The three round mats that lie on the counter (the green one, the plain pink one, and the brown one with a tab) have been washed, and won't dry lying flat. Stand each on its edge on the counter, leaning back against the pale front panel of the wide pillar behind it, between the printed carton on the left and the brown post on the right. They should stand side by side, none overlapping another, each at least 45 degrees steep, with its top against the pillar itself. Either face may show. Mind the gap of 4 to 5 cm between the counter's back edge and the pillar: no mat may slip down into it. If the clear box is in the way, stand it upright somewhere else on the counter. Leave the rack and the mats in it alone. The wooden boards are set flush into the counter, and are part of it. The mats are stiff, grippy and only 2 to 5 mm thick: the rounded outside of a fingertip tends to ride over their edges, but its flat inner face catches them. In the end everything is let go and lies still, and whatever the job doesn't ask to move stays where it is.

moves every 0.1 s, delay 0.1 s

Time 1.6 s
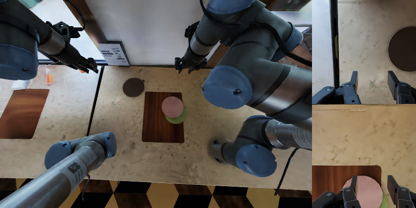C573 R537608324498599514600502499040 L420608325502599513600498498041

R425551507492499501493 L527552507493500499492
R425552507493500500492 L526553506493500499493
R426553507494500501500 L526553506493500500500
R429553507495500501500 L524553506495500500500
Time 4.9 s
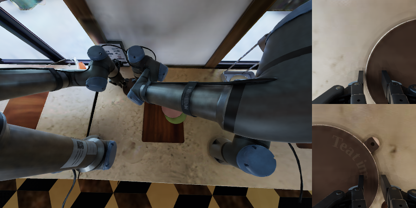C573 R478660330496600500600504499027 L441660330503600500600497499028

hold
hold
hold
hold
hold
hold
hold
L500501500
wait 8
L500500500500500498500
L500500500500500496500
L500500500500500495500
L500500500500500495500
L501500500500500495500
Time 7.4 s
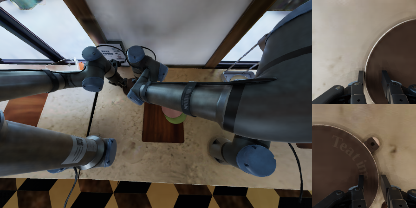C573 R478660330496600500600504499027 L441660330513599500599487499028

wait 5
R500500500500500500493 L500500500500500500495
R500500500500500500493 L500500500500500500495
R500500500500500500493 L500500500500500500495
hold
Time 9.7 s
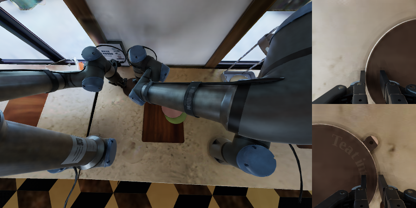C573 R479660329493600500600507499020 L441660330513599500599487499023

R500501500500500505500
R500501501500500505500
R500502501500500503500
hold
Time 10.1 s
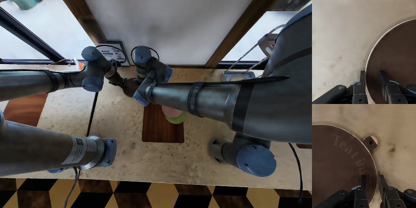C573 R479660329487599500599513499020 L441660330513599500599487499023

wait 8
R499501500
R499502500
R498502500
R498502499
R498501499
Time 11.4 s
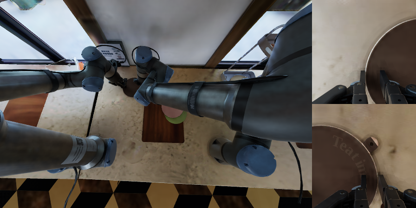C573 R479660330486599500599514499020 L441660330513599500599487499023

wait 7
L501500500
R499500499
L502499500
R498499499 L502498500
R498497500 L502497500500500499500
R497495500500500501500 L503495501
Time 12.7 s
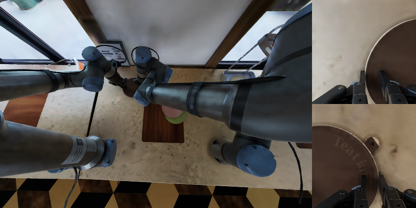C573 R478660329486599500599514499020 L441660330513599500599487499023

R497493500500500502500 L502493501500500497500
R497490500500500503500 L503491501500500497500
R497488500500500504500 L502491501500500496500
R498488500501500504500 L503491501500500497500
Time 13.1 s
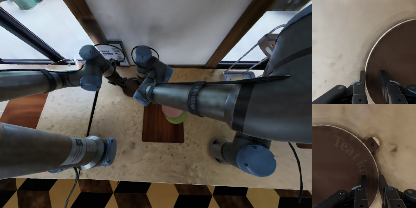C573 R478659329485599500599515499020 L441658330515599499599485499023

R497490500501500503500 L502493501500500497500
R498492500 L503493500
R497494500 L502496500
R497495500 L502497501
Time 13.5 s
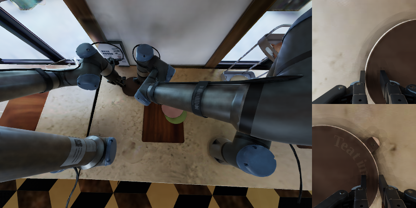C573 R478657329483599500599517499020 L441656330517599499599483500023

R497496500 L502499501
R497496500 L502499501
R497496500 L502500500
R497496500 L502500500
R497496500 L502500500
R497496500 L502500500
R498495502501500501500 L503498502502500499500
R499494504503500501500 L505497504503500499500
R502491510507500501500 L508494509507500499500
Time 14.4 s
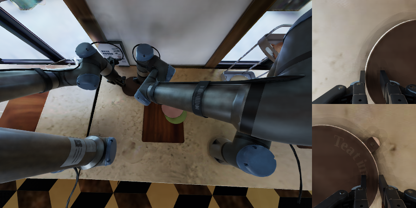C573 R478657330483599501599517499020 L441655331517599501599483499023

R504488514510499501500 L510492513509501499500
R507485520514499501500 L513488520514501499500
R508483523516499501500 L514486524516501499500
R510481527519500501500 L516484527519500499500
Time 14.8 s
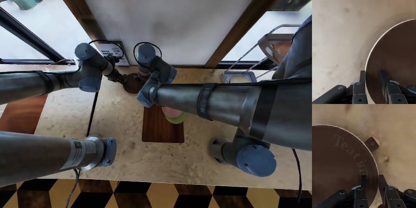C573 R481653335483598513599517502020 L444652336517598513598483497023

R510481528520500501500 L516483528520500499500
R511481529521500501500 L517484529521500499500
R511482528521499501500 L517486529520501499500
R511483528521499500500 L516487529520501499500
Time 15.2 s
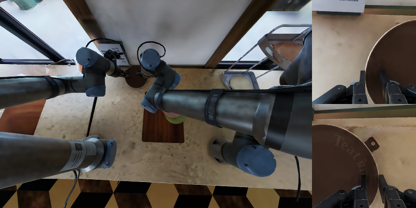C573 R486648346483591537599516505020 L449647347517591537598484493023

R511484528521499500500 L516488528520501499500
R511486529521500500500 L516489528520500499500
R511489529520500501500 L516491528520500499500
R511492529520500500500 L516493529520501499500
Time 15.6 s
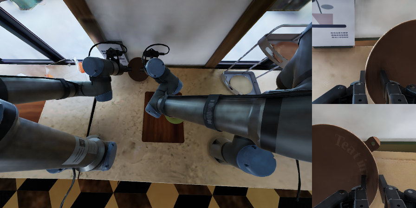C573 R491643357483578560599514510020 L453642357518579559598486489023

R511494528520499500500 L515494530521501499500
R510498527520499500500 L514496529520501499500
R508500526519499500500 L512499527519500499500
R505503523515500500500 L509502522515501500500
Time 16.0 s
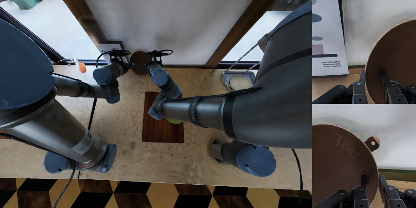C573 R495641367483561577599511513020 L457640368518561577598489486023

R503504519512500500500 L507504519513501500500
R500503512508500500500 L505503512508501500500
R499503508506499500500 L505503508506501500500
R498501503 L504501503
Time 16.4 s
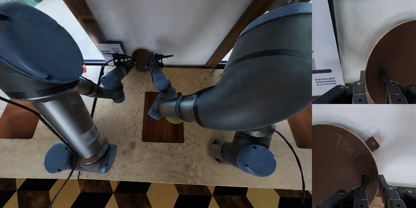C573 R496642374483549586599509514020 L459641374518549585598491484023

R497501501 L503501501
R497499499 L503500500
R497499499 L503500499
R497500499 L503500499
R497499499 L503499499
R497499499 L503500500
R497499499 L503500500
R498499499500500500512 L502500500500500499512
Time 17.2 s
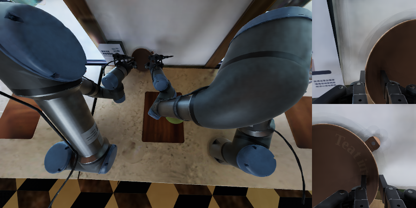C573 R496642374483548586599508515020 L459642375518548586598492484023

R499499499500500500512 L501499500500500499512
R500499499500500500511 L500499500500500499512
R503499500 L498500500
R503498499 L498499498
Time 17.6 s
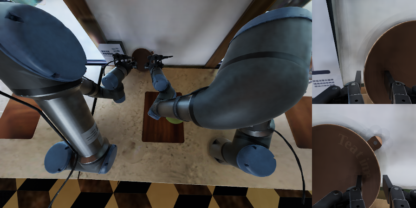C573 R496642374483548586599508515032 L459642375519548586598491484035

R503497497 L499497496
R502494492 L500494491
R502492487 L501492487
R506487473499499500500 L506488472499500500500
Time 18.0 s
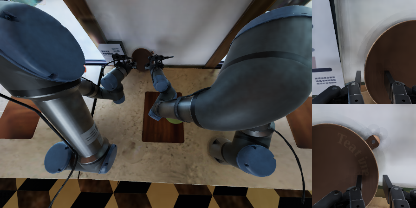C573 R496642372483548586599508515032 L459641373519548586598491484035

R511484463498499500500 L510486460498499500500
R522484447488495498500 L523485441489496497500
R529487440479492497500 L532488432480492495500
R539491434468487495500 L543491423469488492500
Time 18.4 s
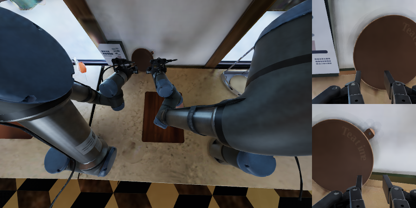C573 R501637358481555581598508518032 L464637357517555582598488487035

R543495435463486494500 L547495422464486491500
R548500437460484493500 L551500422461485490500
R549503438459484493500 L553503423460485490500
R551508440461484493500 L556507424461485491493
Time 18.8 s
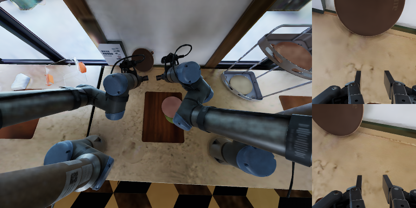C573 R517637334475587543594511531032 L481636329514584553596477512035

R552509440462485493500 L557510425463486491493
R552514444471488495495 L557515429471489493492
R551516447477491496495 L556518432478491494500
R545521456489495498500 L549523443488496497500
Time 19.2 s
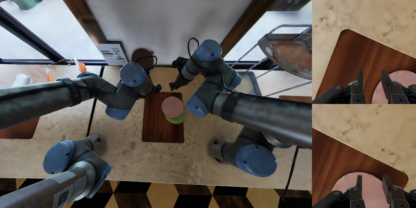C573 R535641313479598498589520541029 L502640303518597516590478538028

R539523462495498499500 L543524451495498498500
R528526474 L530526466
R521526481 L522527474
R511521491 L510522488
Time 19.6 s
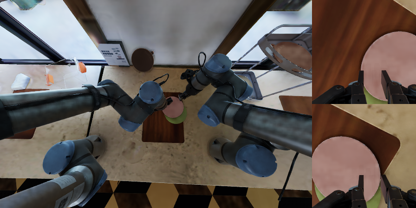C573 R548649301480598491588522542027 L516649286520598509588478542027

R507516495 L505516494
R502508499 L501507499
R502504499 L500503500
hold
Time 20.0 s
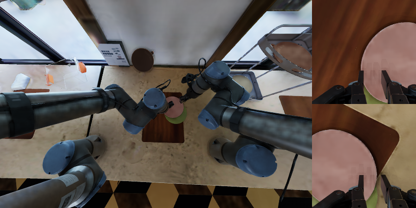C573 R550654299480598491588522542027 L518654284520598509588478542027

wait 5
R498503500 L499505500
R496508499 L497509500
R495511499 L497512500
R496511499 L497511500
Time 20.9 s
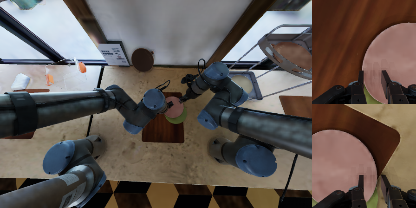C573 R549656299480598491588522542027 L518656284520598509588478542027

R498508499 L499509500
R499507499 L499507500
R500504499 L500505500
R500503500 L500503499
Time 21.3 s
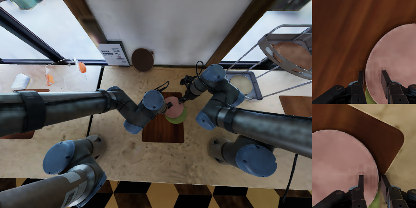C573 R549659299480598491588522542027 L517659284520598510588478542027

hold
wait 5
L500501500
L500502500
hold
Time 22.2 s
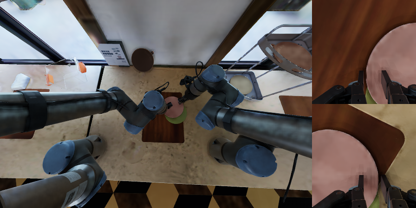C573 R549659299481598491588522542027 L517660284520598509588478542027

hold
R500500500500500500492 L500500500500500500492
R500500500500500500492 L500500500500500500492
R500500500500500500493 L500500500500500500492
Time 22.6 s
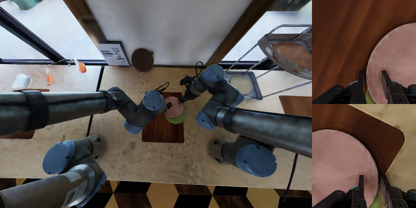C573 R549659299481598491588522542023 L517660284520598509588478542024

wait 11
R499500500 L501499501
hold
R498499499 L502499501
R498498499 L502498501
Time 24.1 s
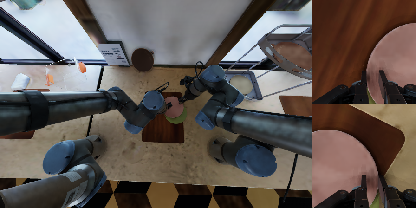C573 R549659299481598491588521542019 L517660284520598509588478542019

R497496499 L503496502
R497495499 L503495502
R497492500 L503492502
R497491500 L503490502
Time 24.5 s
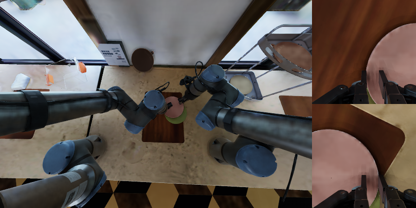C573 R549659298481598491588521542020 L517659284519598509588479542020

R497490500 L503489502
R497491500 L503489502
R497491500499500502500 L503490502
R497492500 L503491503
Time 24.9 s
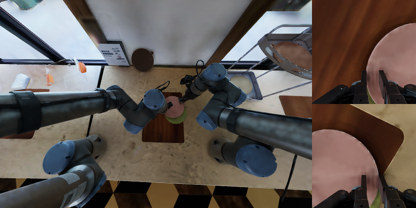C573 R549656298481598491588521542020 L517657284519598509588479542020

R497495500 L503494503
R497497500 L502496503
R497498500 L502497502
R497498500 L502497502
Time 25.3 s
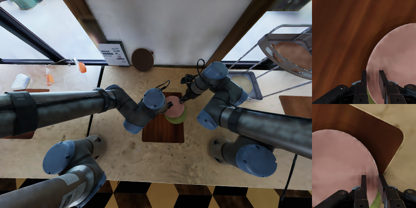C573 R549655298480598490588522541020 L517656284519598509588479542020

R497498500 L503497502
R497498500 L503497502
R497498500 L503497502
R497498500 L503497502
R499498503 L504497506
R500497505500501501500 L505496509501502499500
R505497511500504501500 L509496518501504499500
R509498514500506500500 L512497523501506499500
R516497523502508501500 L518496534502508499500
R519495528503509501500 L521495540503510499500
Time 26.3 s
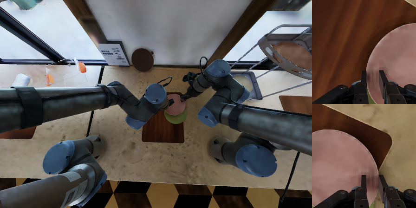C573 R552655302480598491590522537020 L520655289519598508590479537020

R523491536507510501500 L524492549507511499500
R523489540509511501500 L525491553510511499500
R524486542514511502500 L526488556515511500500
R524484542517511502500 L527487556517510500500
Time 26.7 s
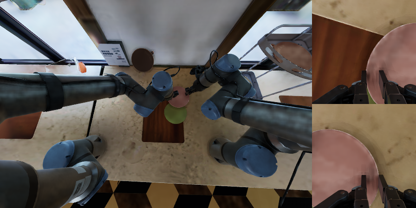C573 R561652315479598503594519527020 L527654306521597514594476523020

R525483541520510503500 L527485555520510501500
R525484541520510503500 L528484555520510501500
R525485541520509504500 L528484555521511503500
R524488541520509504500 L528484554520510503500
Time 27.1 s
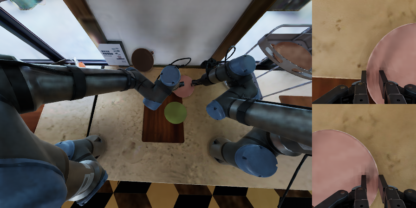C573 R570647330478593529597517519020 L536649326522592534597475505020

R524490541520508504500 L528485553521509503500
R524491542521507504500 L528485552521508503500
R524492544520505503500 L529488550521506502500
R524493545520503502500 L529489549520504502500
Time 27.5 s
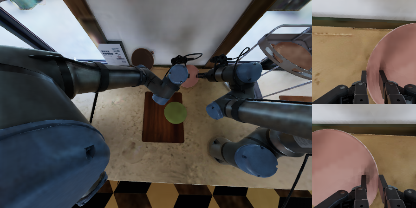C573 R580643345478582554598517513020 L545644346522581554598481489020

R522495546520501501500 L526493547520502500500
R520496547521500501500 L524495547521501500500
R515499544520499500500 L519498542520501499500
R511501540518499500500 L516500539519500500500
